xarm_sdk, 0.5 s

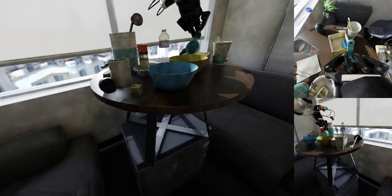R 567 -55 159, 5 -61 -79, -100 -9 0, 22. Camera 218 463 171, 74 -48 -47, -58 -81 -7
arm.set_servo_cartesian([566.5, -55.1, 158.6, 179.8, -37.6, -84.9])
arm.set_gripper_position(207)

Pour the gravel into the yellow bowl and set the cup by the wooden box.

arm.set_servo_cartesian([575.8, -17.1, 144.0, 180.3, -72.2, -83.8])
arm.set_gripper_position(0)
